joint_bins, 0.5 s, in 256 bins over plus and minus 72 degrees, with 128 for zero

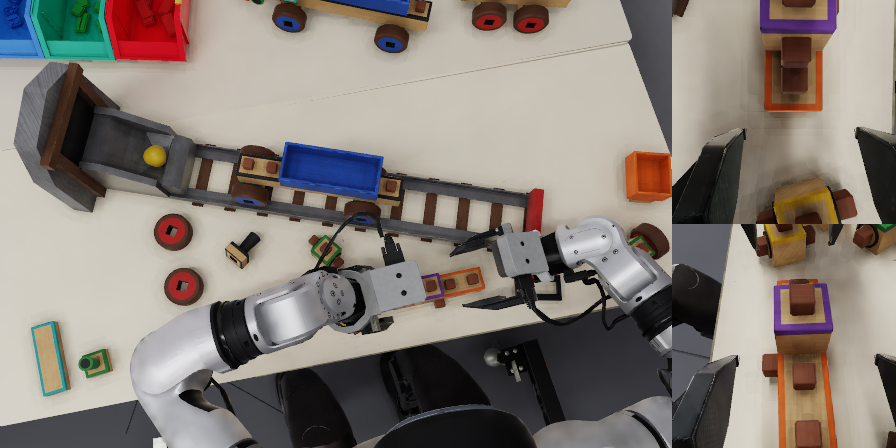R joints -24 -76 33 -5 45 -4 66, 215 -120 76, -4 85 -52, 100 2 -4, 63. L joints -73 45 -55 -29 -68 73 -15, 208 -12 63, 2 -51 -86, -100 -5 0, 49. Camera 138 62 822, 23 -4 -97, -17 -98 0

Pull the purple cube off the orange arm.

129 128 128 128 128 127 128 199 124 129 122 129 125 124 130 148
